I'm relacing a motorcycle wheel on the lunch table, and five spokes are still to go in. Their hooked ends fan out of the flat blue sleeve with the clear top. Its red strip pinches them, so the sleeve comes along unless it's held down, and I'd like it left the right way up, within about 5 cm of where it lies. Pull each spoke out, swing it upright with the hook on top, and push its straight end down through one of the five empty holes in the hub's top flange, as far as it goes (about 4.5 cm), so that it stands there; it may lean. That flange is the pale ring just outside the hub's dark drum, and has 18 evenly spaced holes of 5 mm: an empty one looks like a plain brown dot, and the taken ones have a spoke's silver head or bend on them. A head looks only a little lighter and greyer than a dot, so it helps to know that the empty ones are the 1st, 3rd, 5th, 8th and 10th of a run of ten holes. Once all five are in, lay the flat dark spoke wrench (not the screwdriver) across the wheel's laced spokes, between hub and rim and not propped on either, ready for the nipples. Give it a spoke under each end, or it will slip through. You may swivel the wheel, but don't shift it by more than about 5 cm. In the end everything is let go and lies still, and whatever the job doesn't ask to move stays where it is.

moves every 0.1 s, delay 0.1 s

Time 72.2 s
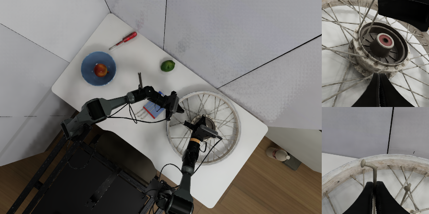C588 R558798250536543583592502460002 L532802254580546462478463410000

R500470508507501496498
R497469510507500496499
R498470510508500495499
R498471510509500495499
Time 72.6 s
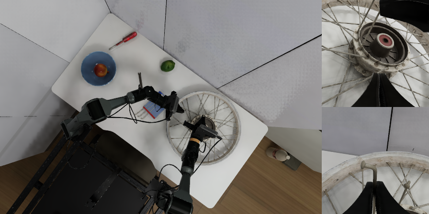C588 R557798250536545582591501459002 L532802254580546462478463410000

R501471509509500495499
R504472508510500496499
R505473508510500496499
R506474507510500496499
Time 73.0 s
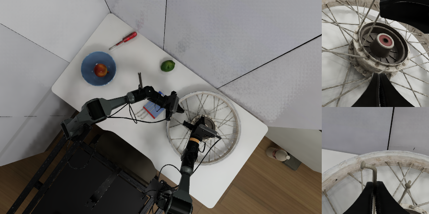C588 R556798250536545582592500460002 L532802254580546462478463410000

R506474507509500496499
R505474507509501496499
R505474508509501496499
R505474508509501496499
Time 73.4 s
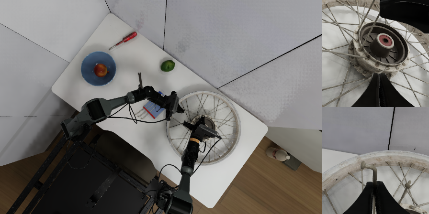C588 R557798250535545582592501460002 L532802254580546462478463410000

R505474507509501496499
R505474507510501496499
R505475507509501496499
R505476507509501496499
R504478507508501497499
R503481506506500497499
R503483506506500497499
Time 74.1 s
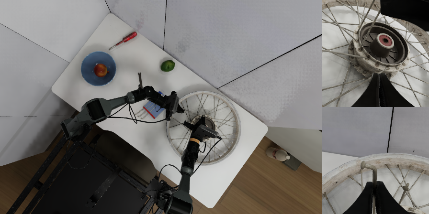C588 R557797250536544582591502459002 L532802254580546462478463410000

R503483505506500497499
R503484505505500497499
R503485505505500497499
R502488505504500497499
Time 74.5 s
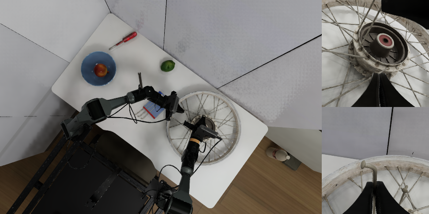C588 R558791252538536585591501459002 L532802254580546462478463410000

R499506499
R497519496493499503499
R496519496493499503499
R497517496494499503499
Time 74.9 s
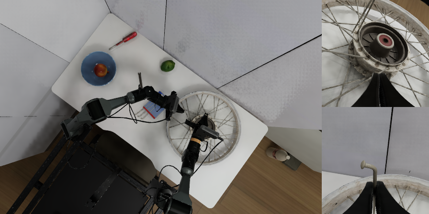C588 R558789252538534586591500459002 L532802254580546462478463410000

R498512497496500502499
R499509498
R500507498
R500505499
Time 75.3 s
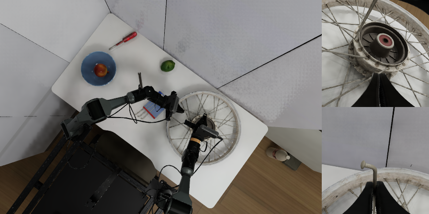C588 R558792252537537585591500460002 L532802254580546462478463410000

R500502499
hold
hold
hold
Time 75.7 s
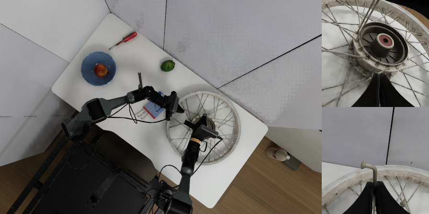C588 R558792252537538585591500459002 L532802254580546462478463410000

hold
R496500496498500501499
R492501492495500502499
R493500496493499503499
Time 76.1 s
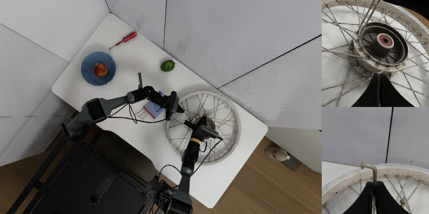C588 R557794251537541583591501459002 L532802254580546462478463410000

R497496503492499503499
R500493506495499501499
R501489506
R502491503
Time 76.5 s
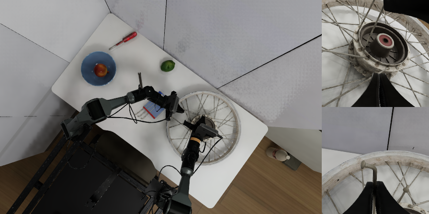C588 R557795250535549579591501458002 L532802254580546462478463410000

R503493503
R503494503
R503495503
R503497503
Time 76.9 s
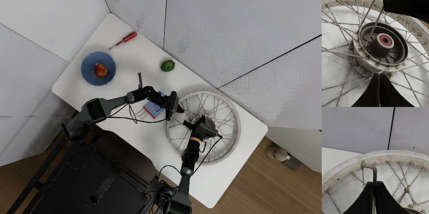C588 R556795250535550580591501460002 L532802254580546462478463410000

R503499503
R503500502
R503501501
R503500501
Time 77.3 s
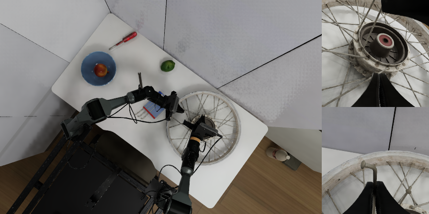C588 R556796251535549580592501460002 L532802254580546462478463410000

R503499501
R503498501
R503497501
R503497501
R503497501
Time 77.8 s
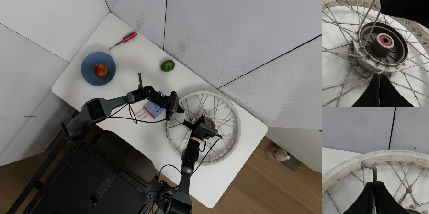C588 R556796251535549580592501460002 L532802254580546462478463410000

R502498501
R501498501
hold
hold
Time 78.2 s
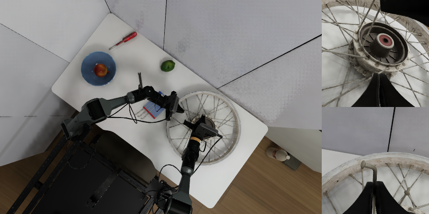C588 R557796251535548581592500460002 L532802254580546462478463410000

hold
R501500500
R502500499
R502500499
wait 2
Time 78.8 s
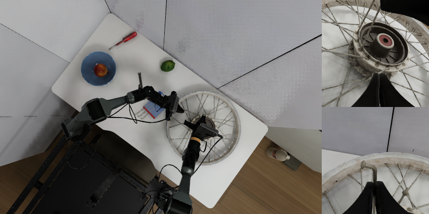C588 R557796251535548581592500460002 L532802254580546462478463410000

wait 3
R500502500
R500503500
R500504500
R500504499
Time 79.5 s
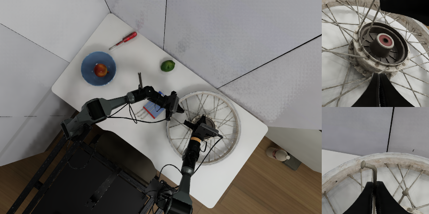C588 R557796251535547581592500460002 L532802254580546462478463410000

R500504499501501502499
R500503500501502503499
R500504500500500500499
R499504500498497496499
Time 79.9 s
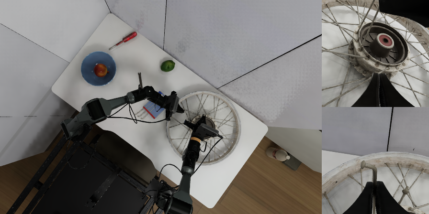C588 R557797251535547581591502459002 L532802254580546462478463410000

R499503499499499499499
R500503500501501502499
R500504499500500500499
R500504499498498497499
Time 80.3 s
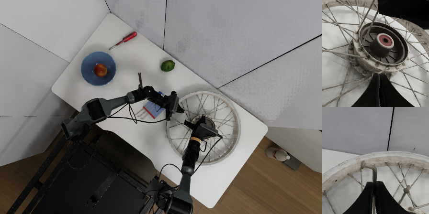C588 R557798251535547581591502459002 L532802254580546462478463410000

R500505499498499498499
R500506500499500500499
R500505500
R500504499
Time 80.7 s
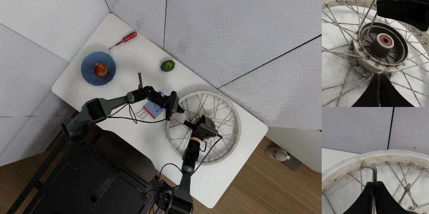C588 R557799251535547581592501460002 L532802254580546462478463410000

R500502499
R500502499
R500502499
R500502499
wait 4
R500506500
R499510501
R499515501499500499499
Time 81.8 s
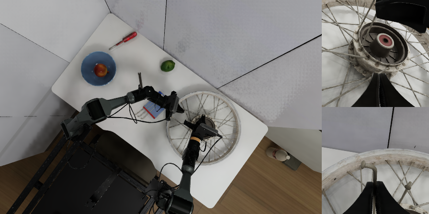C588 R557801251535547581591501460002 L532802254580546462478463410000

R499517501
R499519501498500498499
R499519501498500498499
R499516500498499498499
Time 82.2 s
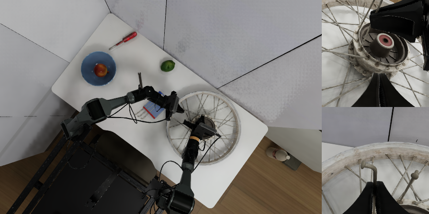C588 R557807251536548580591500459002 L532802254580546462478463410000

R499513500
R499507500
R499504500
R499504500
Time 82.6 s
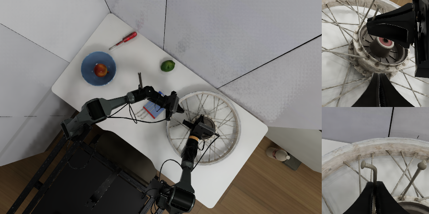C588 R557808251536548580591499459002 L532802254580546462478463410000

R499505500
R499505500
R499504500
R499504500
R499504500
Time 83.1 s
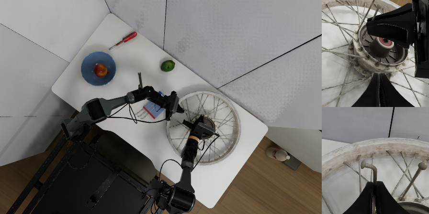C588 R557808251536548580592499460002 L532802254580546462478463410000

R499504500
R499503500
R499503500
R499503499
R499503499
R499503499
R499503499
R499503499
R500502499
R500503499
R499503500
R499502500
R500502499
R500502499
R500502499
R500502499499500500523 L493508497501501505500
R500502499499500500523 L487516495503503511500
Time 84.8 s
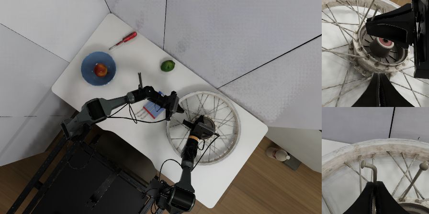C588 R557810251536548580592498460008 L532803254580547462478463410000

R500500500500501500515 L475528496506503520500
R502486503504501499500 L466536499509503526500
R497479492505501498500 L458539509514500531500
R492476479505501498500 L453541518518497534500
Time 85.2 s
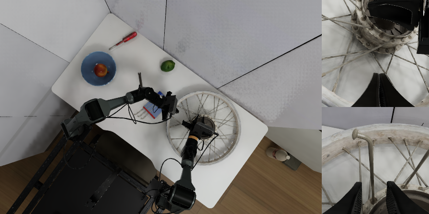C588 R556813249535553578592497460023 L522812255564568465484466407000

R478477468501496496500 L453536530521493532500
R466480464498490494500 L455532539523490529500
R454487478492480489500 L464532539522490521500
R447494491487473485500 L472535535520491515500
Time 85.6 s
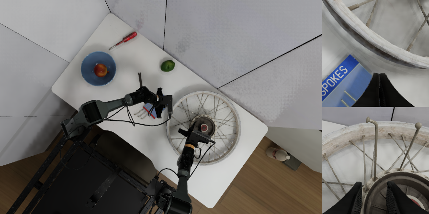C588 R548808238531553579594492468023 L507824266539591488500487401000

R445499499484467481500 L485538523513494508500
R446502501483465480500 L496540514509496503500
R449502501484465479500 L502536506504498501500
R452501503485465478500 L503530502
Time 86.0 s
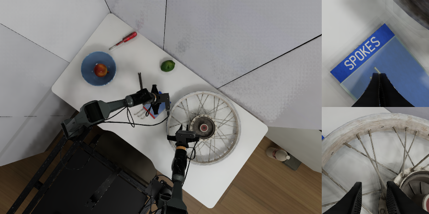C588 R530811237513566574595471509023 L502835272531595500506498400000

R455499504486465478495 L503522500
R457499503487464478495 L504519500
R460500503487465478500 L504518500
R463502503487465478500 L504519499
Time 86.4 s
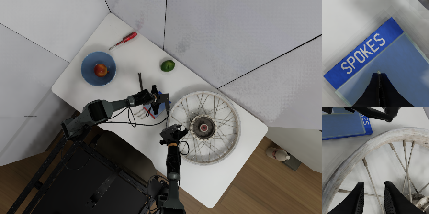C588 R516813236502576565574456550019 L502839272531595501506499400000

R465505505487465477500 L503517499
R467507505487465477500 L501516498
R468507506487465477500 L499516497
R469507507487465476500 L499516497
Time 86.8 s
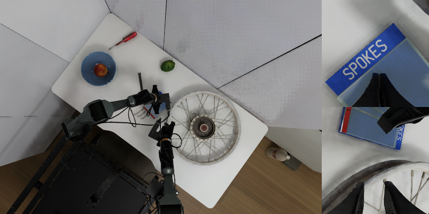C588 R506816237498586551538453580019 L503839273533594502506499400000

R470508509487466476500 L499516497
R471509511488466475500 L499516497
R471510513488467475500 L498515497
R471510514488467474500 L497515497
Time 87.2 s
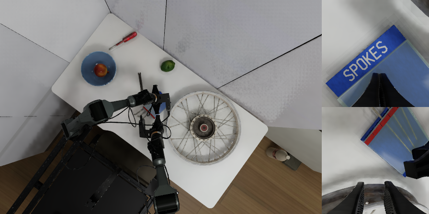C588 R496819240505592538492463592019 L504839273534594502506500400000

R470511516488468473500 L497515497
R469513517488468473500 L497515497
R470514517489471474500 L497515497
R471514515491474476500 L496515496
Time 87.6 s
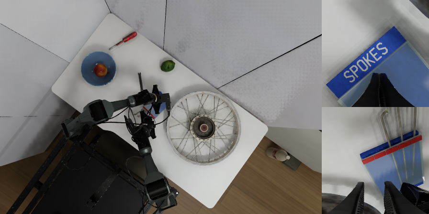C588 R486825246519594529451484586019 L504839273534594502506500400000

R476511512493480480500 L496515496
R480508510495484484500 L496514496
R488503507497491490500 L496515496
R494499504499495495500 L496515496
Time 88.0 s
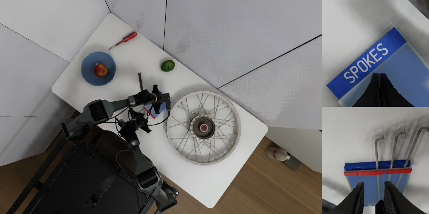C588 R480830249531591526434501575019 L504839273535594502506500400000

R498496502501498498500 L495515496
R498495502 L496515496
R498496502 L496515496
R498496502 L495515496
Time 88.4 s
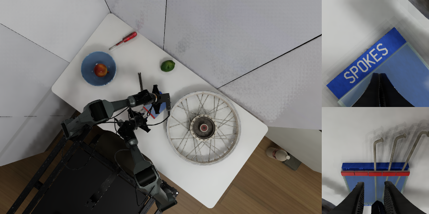C588 R480830249532591526433502574019 L504839273535594502506500400000

R498496501 L495515496
R498497501 L495515496
R499497501 L495515496
R499497501 L495515496
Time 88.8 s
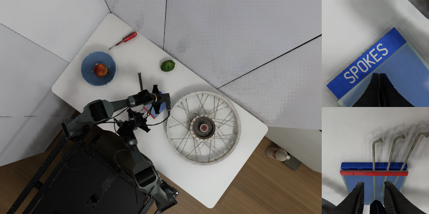C588 R479829249532591527432503573019 L504839273535594502506500400000

R500497501 L495515496
R500498501 L495515496
L495515496
L495515496
R503505503500498500500 L495515496
R506513505500496500500 L495515496
R507520506500497500500 L495515496
R508527506 L495515496
R508531503 L495515496
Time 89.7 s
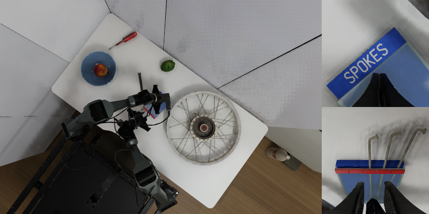C588 R480831252532590530430501572019 L504839273535594502506500400000

R507531500 L495515496
R505528498 L495515496
R504526497 L495515496
R503522497 L495515496
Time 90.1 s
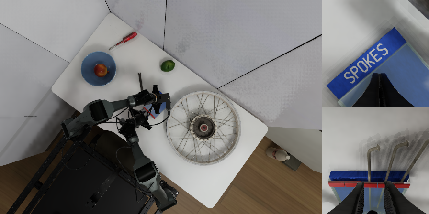C588 R481837252532590529430502572019 L504839273535594502506500400000

R503520497 L495515496
R504516496 L495515496
R504513496 L495515496
R504511496 L495515496
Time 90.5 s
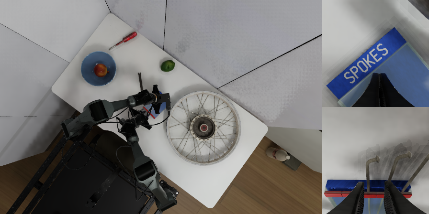C588 R481840252532590529430501571019 L504839273535594502506500400000

R504511496 L495515496
R504511496 L495515496
R503511496 L495515496
R503509496 L495515496
R502506498 L495515496
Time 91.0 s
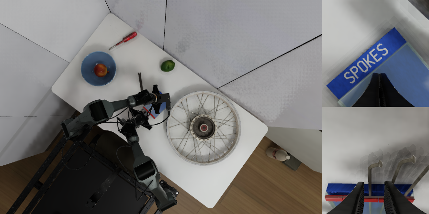C588 R482842251532590528430502571019 L504839273535594502506500400000

R501502499 L495515496
L495515496
L495515496
L495515496
L495515496
R500500500500500500481 L495515496
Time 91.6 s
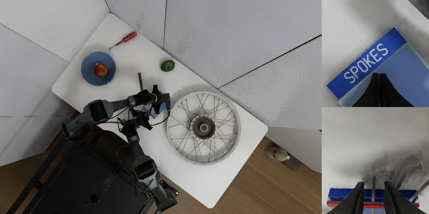C588 R482842251532591528430503571019 L504839273535594502506500400000

R500500500500500500481 L495515496
R500500500500500500494 L495515496
L495515496
L495515496
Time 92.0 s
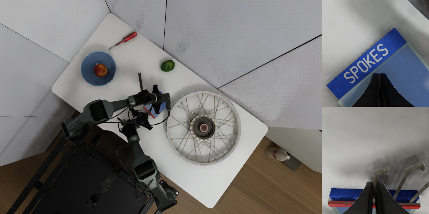C588 R482842251532591528430503572002 L504839273535594502507500400000

L495515496
R495500495 L495515496
R490499490 L495515496
R486499486 L495515496
R481499481 L495515496
R477499478 L495514496
R476499477 L495515496
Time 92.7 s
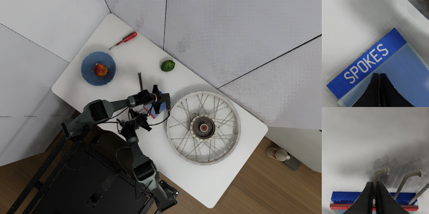C588 R479842249532590529430502572002 L504839273535594502507500400000

R476498477 L495515496
R476498476 L495514496
R476498476 L495514496
R476497476 L495514496499501503500
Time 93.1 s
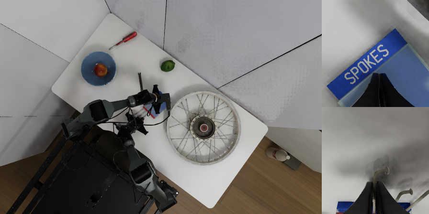C588 R475843244533590529430502572002 L504839273535594502507500400000

R475497475 L494514496499501503500
R474496474 L494514496499501503500
R475496477 L494514496499500503500
R476495478 L494514496499500503500
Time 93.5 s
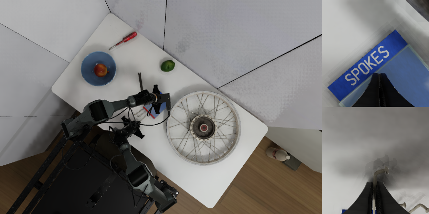C588 R469843238533590529430503571002 L505839273535593503506501400000

R477495478 L494514496499500503500
R477495478 L493514496499501503500
R477495478 L493514496499501503500
R477494478 L493514495499500504500
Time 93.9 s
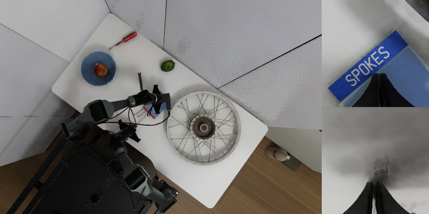C588 R464843233533590529430503571002 L505839273536593503506501400000

R482495483 L493514496498500504500
R489495490 L493514496498500504500
R498495496 L493514495499501504500
R500495497 L493514495498501504500
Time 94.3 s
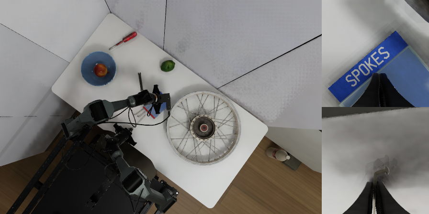C588 R459843229532590529429502571002 L505839273536593503506501400000

R500495497 L493514496498500504500
R500495498 L493514496499500504500
R500496498 L493514496498500504500
R499497499 L493514495498501504500
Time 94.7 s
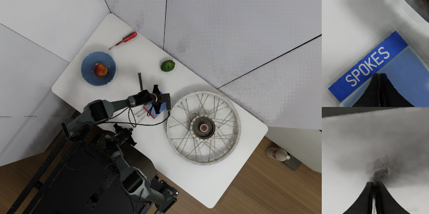C588 R459842229532590528430503571002 L505839273536593503506501400000

R499498499 L493514496499501504500
L493514496498500504500
L493514495498500504500
L493514495498500504500
